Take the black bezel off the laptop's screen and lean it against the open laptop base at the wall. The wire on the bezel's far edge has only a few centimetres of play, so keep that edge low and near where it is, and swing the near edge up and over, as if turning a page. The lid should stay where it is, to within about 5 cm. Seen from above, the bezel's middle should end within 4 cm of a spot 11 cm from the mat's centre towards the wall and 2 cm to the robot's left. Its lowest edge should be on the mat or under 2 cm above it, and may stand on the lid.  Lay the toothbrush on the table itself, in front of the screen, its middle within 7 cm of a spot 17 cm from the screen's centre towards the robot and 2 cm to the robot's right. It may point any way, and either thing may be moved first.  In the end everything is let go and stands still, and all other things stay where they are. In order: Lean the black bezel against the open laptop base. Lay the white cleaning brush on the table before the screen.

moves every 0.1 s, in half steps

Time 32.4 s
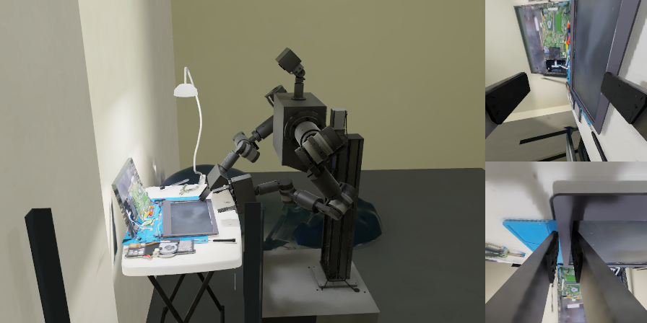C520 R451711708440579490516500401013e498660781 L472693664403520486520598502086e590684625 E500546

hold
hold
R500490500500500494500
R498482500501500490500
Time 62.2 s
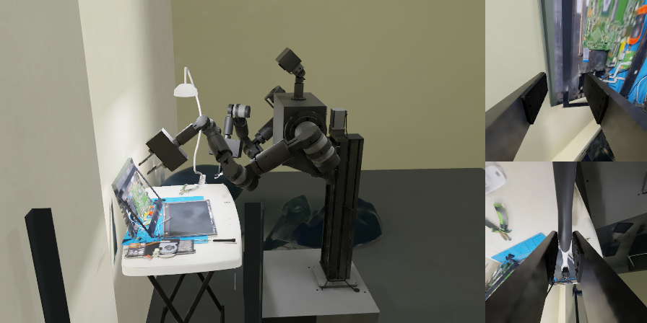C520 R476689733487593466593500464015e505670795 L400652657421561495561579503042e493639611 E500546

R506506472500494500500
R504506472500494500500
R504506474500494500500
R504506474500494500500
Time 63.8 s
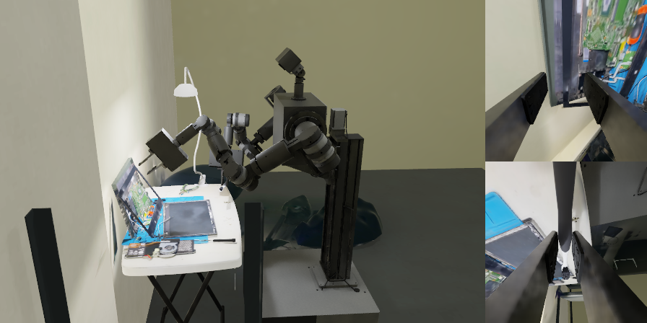C520 R479695710493594466598500481015e502665785 L400652657421561495561579503042e493639611 E500546

R502506474502494500500
R502506474
R502506474500496500500
R502506472500494500500e484480493
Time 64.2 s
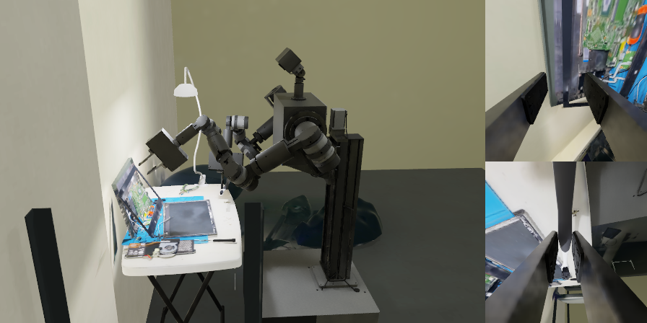C520 R479697704495594466599500484015e500663783 L400652657421561495561579503042e493639611 E500546

R502504474500494500500e482478497
R499504476500494500500
R500508474
R500506472502496500500
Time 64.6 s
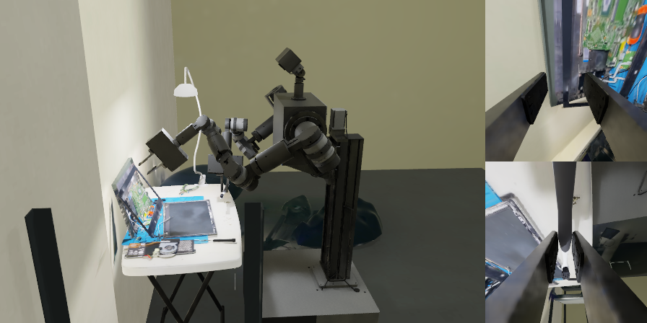C520 R479699699496594466599500487015e498660781 L400652657421561495561579502042e493639611 E500546

R500506474502494500500
R500506474e489480489
R500506474500496500500e489478491
R500506474500494500500
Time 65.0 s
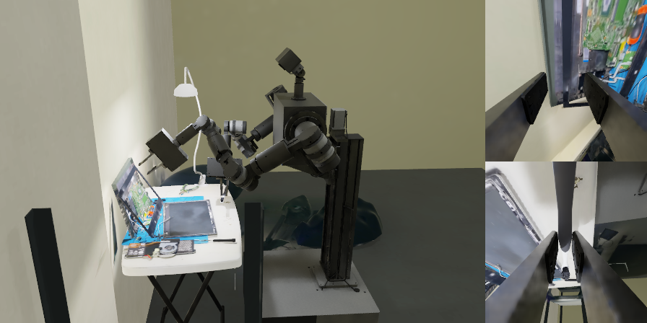C520 R479700693497594467600500491015e496657777 L400652657421561495561579502042e493639611 E500546

R500506474500496500500
R500506474500496500500
R500506474502494500500
R500506474
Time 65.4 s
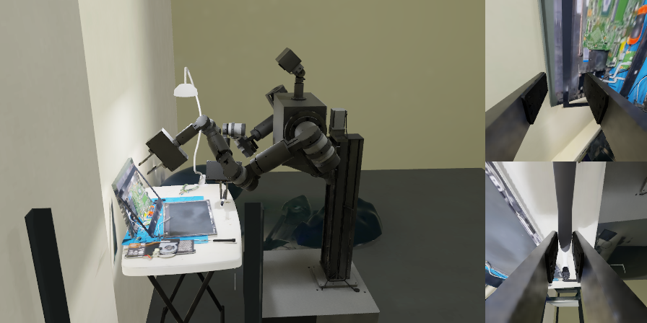C520 R479702688498595468600500494015e496654773 L400652657421561495561579502042e493639611 E500546

R500506472500496500500
R500508474500494500500e493480484
R500506474e493478484
R498506474500496500500
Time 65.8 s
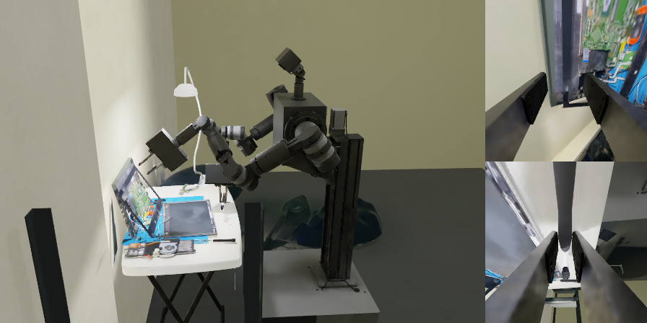C520 R478704682499595468600500497015e496651769 L400652657421561495561579502042e493639611 E500546

R499506478
R499508480502496500500
R499510478
R500510474500496500500
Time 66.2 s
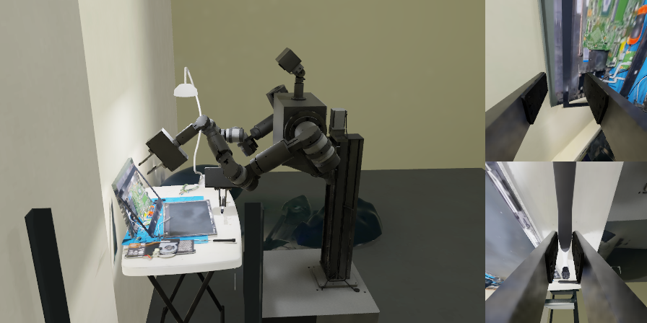C520 R478706677500595469600500500015e497648764 L400652657421561495561579502042e493639611 E500546

R500512474
R497512476500496500500
R497516482
R499520488500498500500
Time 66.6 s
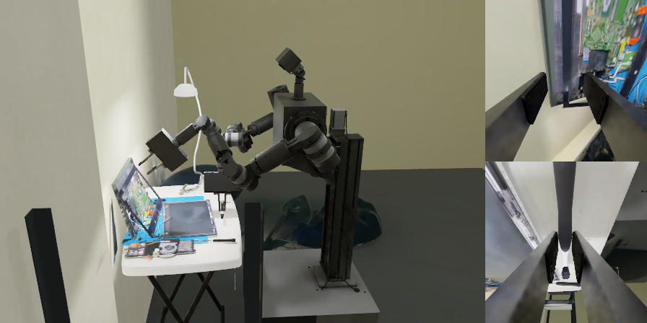C520 R478710673501595469600500503015e494641762 L400652657421561495561579502042e493639611 E500546

R500518492
R498516496
R500518498e500496496
R500512500500498500514
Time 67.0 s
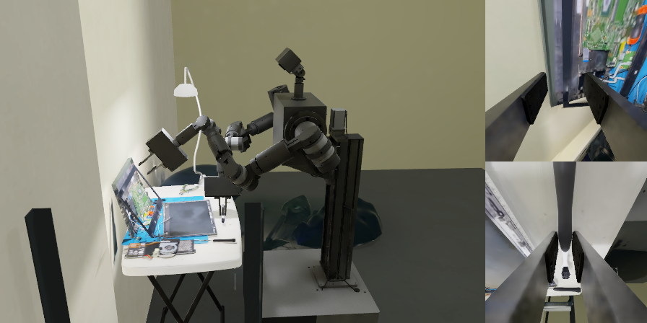C520 R478714672502595469600499504019e494639761 L400652657421561495561579502042e493639611 E500546

R498502502500498500514
hold
hold
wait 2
R500488500
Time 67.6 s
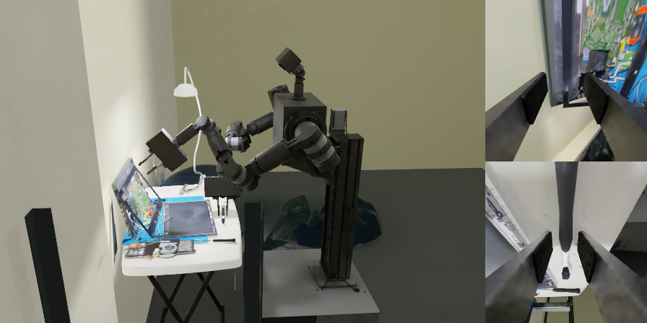C520 R478714672502595469600500505028e494639761 L400652657421561495561579502042e493639611 E500546

R500476502
R500472502
R500472504e500502500
R500480502e502506500
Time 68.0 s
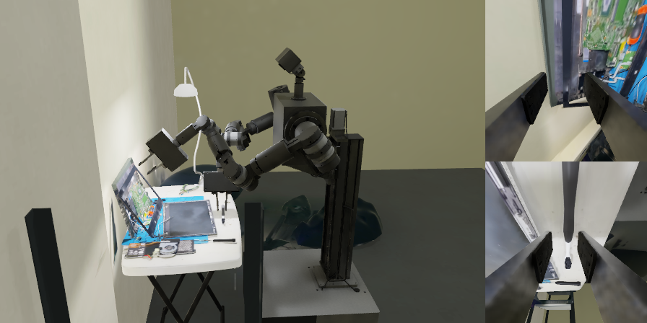C520 R477708673502595469600500504028e493638762 L400652657421561495561579502042e493639611 E500546

R502482502500502500511
R500474504500502500511
R500472506
R500472506e502504500
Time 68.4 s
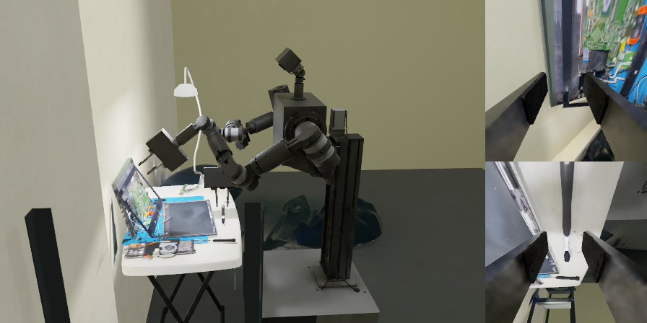C520 R478703673501595469600500503039e492637762 L400652657421561495561579502042e493639611 E500546

R500472506e504506498
R502476506
R500488502
hold
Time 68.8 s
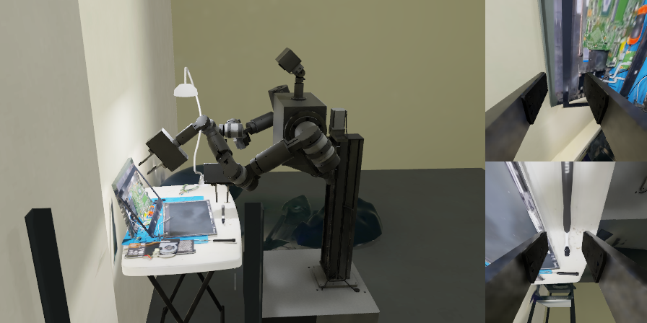C520 R478699674501595469600500503039e492637763 L400652657421561495561579502042e493639611 E500546

hold
hold
hold
hold
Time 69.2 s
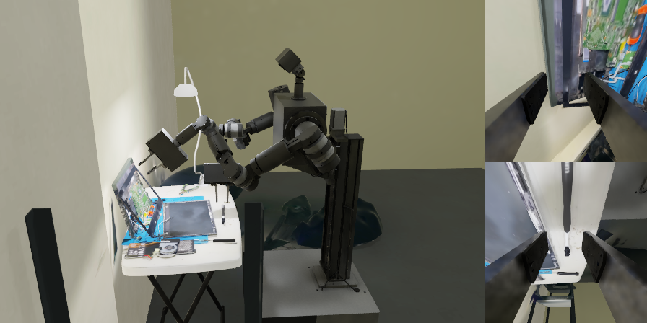C520 R478699674501595469600500503039e492637763 L400652657421561495561579502042e493639611 E500546

hold
hold
hold
hold
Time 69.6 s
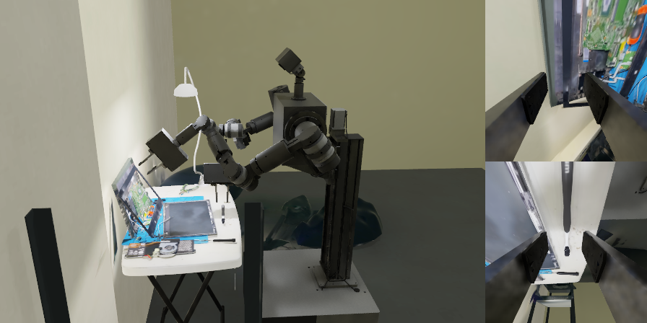C520 R478699674501595469600500503039e492637763 L400652657421561495561579502042e493639611 E500546

hold
hold
hold
hold
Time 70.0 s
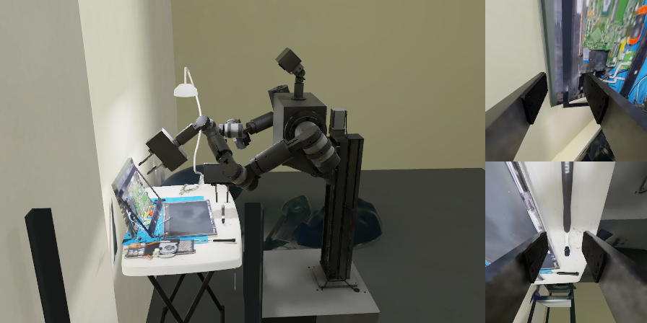C520 R478699674501595469600500503039e492637763 L400652657421561495561579502042e493639611 E500546

done
